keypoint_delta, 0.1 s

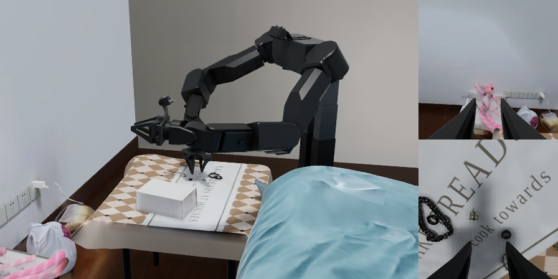R -50 793 1813, 0 100 0, -88 0 -48, 41. L -218 472 1403, -98 -5 18, 18 0 98, 29. Camera 832, 0 34 94, 100 0 0

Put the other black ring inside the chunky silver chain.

R483507493503500503494500501 L500500500501500505499500496
